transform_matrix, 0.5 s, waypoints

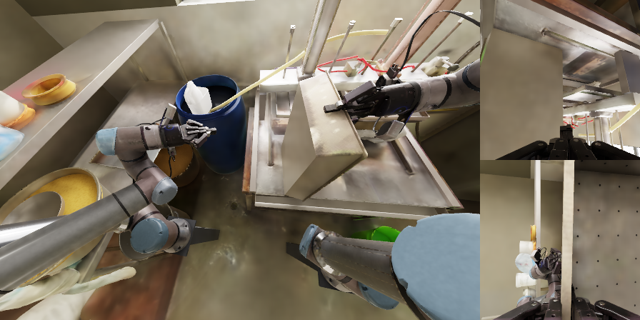R 413 -184 474, -9 97 -21, 1 -21 -98, 9. L 384 183 381, 50 -79 -34, 85 53 0, 0. Camera 71 -4 768, 46 15 -88, 16 -98 -8
right matrix: 0.996 0.007 -0.089 0.413 0.089 -0.213 0.973 -0.184 -0.013 -0.977 -0.213 0.474; gripper: 0.009
left matrix: -0.186 0.845 0.501 0.384 0.287 0.535 -0.795 0.183 -0.940 -0.004 -0.341 0.381; gripper: 0.000

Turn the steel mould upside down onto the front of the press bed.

right matrix: 0.995 -0.002 -0.095 0.414 0.094 -0.132 0.987 -0.224 -0.014 -0.991 -0.131 0.475; gripper: 0.000
left matrix: -0.185 0.845 0.501 0.384 0.287 0.535 -0.795 0.183 -0.940 -0.004 -0.341 0.381
